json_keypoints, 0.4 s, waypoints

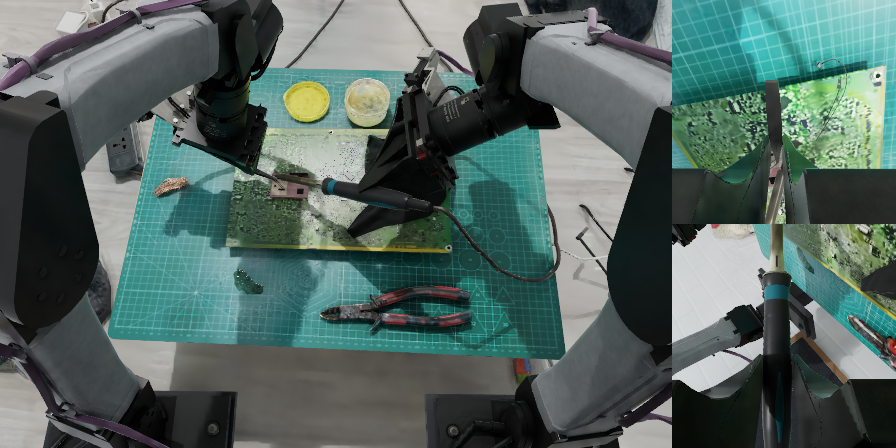R 264 -44 136, -14 83 -53, -21 -55 -81, 21. L 332 122 60, 4 24 -97, 97 -26 -3, 8. Camera 23 -8 631, 36 1 -93, 1 -100 -1
{"right": {"points": [281.5, -144.1, 199.7, 268.7, -32.6, 152.6, 260.0, -55.3, 119.3]}, "left": {"points": [327.6, 93.9, 176.3, 345.7, 118.6, 59.5, 318.6, 125.9, 60.2]}}

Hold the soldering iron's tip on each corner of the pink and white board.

{"right": {"points": [280.8, -144.5, 201.4, 266.2, -40.1, 143.2, 261.7, -51.5, 127.4]}, "left": {"points": [327.6, 95.1, 176.6, 341.9, 119.9, 59.6, 322.6, 125.0, 60.0]}}
